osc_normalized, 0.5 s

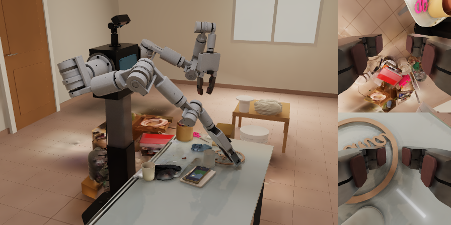R 747 -56 18, 44 37 -82, 64 -77 0, 37. L 438 444 249, -8 -2 -100, -67 -74 7, 62. Camera 939 -1681 895, -32 88 -34, 94 34 0

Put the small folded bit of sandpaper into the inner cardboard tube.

[0.015, 0.003, 0.094, 0.000, 0.000, 0.000, 0.06, 0.005, -0.018, -0.005, -0.004, -0.002, 0.003, 0.04]
